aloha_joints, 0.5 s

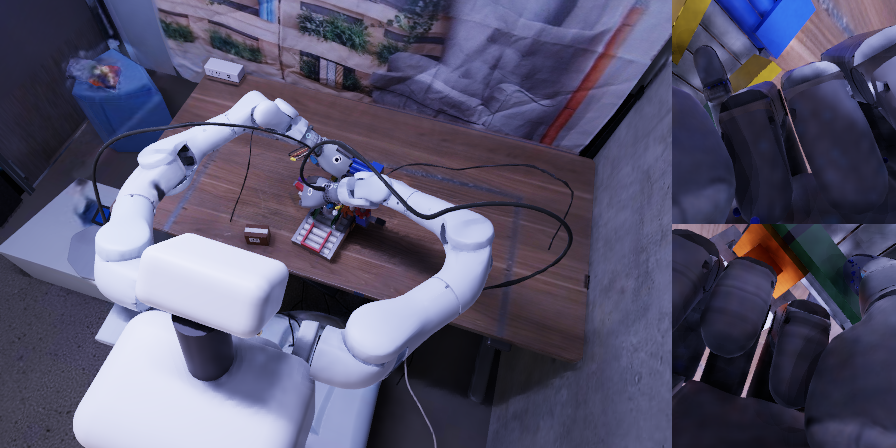R joints 27 -37 -108 -94 -52 22 4, 509 64 80, 42 -3 -91, -18 -98 -6, 13, tips -46 -153 236, -44 -174 236, -19 -136 143, 4 -133 146, 21 -137 140. L joints -11 31 67 -70 102 -56 28, 623 43 123, 65 6 -76, 4 -100 -4, 20, tips -79 151 215, -78 179 215, -35 142 113, -14 142 110, 7 145 107. Camera -170 -242 1221, 48 18 -86, 34 -94 0
[-0.194, 0.548, 1.167, -1.221, 1.778, -0.983, 0.485, 0.21, -0.079, 0.151, 0.215, -0.078, 0.179, 0.215, -0.035, 0.142, 0.113, -0.014, 0.142, 0.110, 0.007, 0.145, 0.107, 0.470, -0.639, -1.884, -1.642, -0.914, 0.391, 0.062, 0.14, -0.046, -0.153, 0.236, -0.044, -0.174, 0.236, -0.019, -0.136, 0.143, 0.004, -0.133, 0.146, 0.021, -0.137, 0.140]

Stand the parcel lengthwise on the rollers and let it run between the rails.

[-0.192, 0.552, 1.164, -1.229, 1.776, -0.980, 0.479, 0.24, -0.079, 0.151, 0.215, -0.078, 0.179, 0.215, -0.035, 0.142, 0.114, -0.014, 0.142, 0.110, 0.007, 0.145, 0.107, 0.472, -0.647, -1.884, -1.652, -0.914, 0.389, 0.064, 0.28, -0.049, -0.148, 0.238, -0.045, -0.177, 0.238, -0.019, -0.135, 0.144, 0.004, -0.133, 0.146, 0.021, -0.137, 0.140]
